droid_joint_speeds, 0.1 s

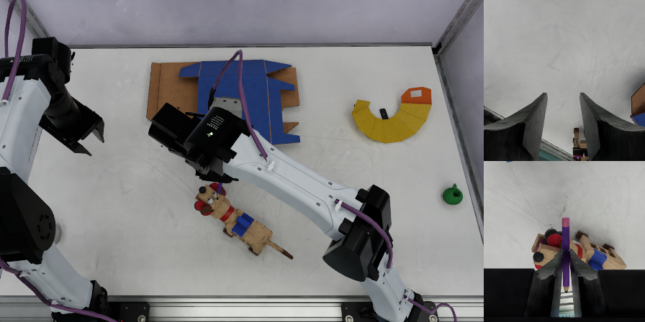R joints 57 125 129 -82 25 63, 275 47 175, 45 -7 -89, -15 -99 1, 7. L joints 6 107 98 -74 -7 -48, 354 339 150, 10 14 -99, 82 -58 0, 37. Camera -25 -3 869, 42 1 -91, 0 -100 -1

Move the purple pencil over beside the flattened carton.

[-0.12, -0.13, -0.24, 0.02, 0.02, 0.23, 1.00, -0.24, 0.01, 0.12, -0.12, 0.02, -0.20, 0.59]
